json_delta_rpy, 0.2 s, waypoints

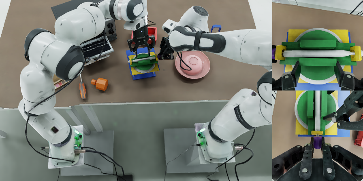R 361 -117 129, -3 39 -92, 98 18 4, 20. L 369 -24 134, -48 -9 -87, -18 98 0, 62. Camera -317 18 1165, 42 0 -91, -2 -100 -1

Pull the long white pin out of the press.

{"right": {"position": {"x": -1.6, "y": 1.3, "z": 2.5}, "rotation": {"roll": -0.9, "pitch": 0.5, "yaw": -0.6}, "grip": 0.38}, "left": {"position": {"x": -1.0, "y": 2.1, "z": -14.0}, "rotation": {"roll": 0.3, "pitch": 0.0, "yaw": -0.1}, "grip": 0.25}}
